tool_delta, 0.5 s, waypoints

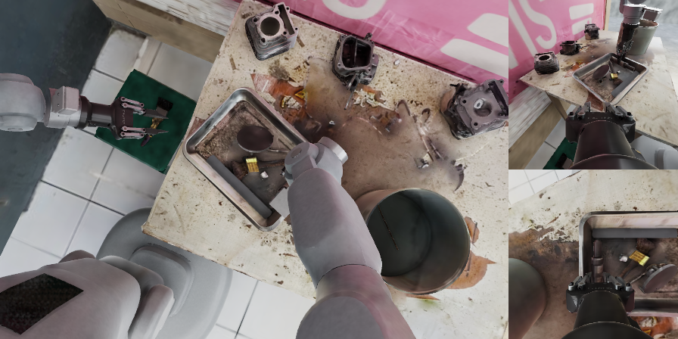R 106 848 47, 1 100 0, -72 0 69, 31. L -218 770 182, 74 67 2, 3 0 -100, 33. Camera 876, 0 100 9, 100 0 0

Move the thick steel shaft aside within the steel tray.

R499502503500500499469 L500500500500500500501
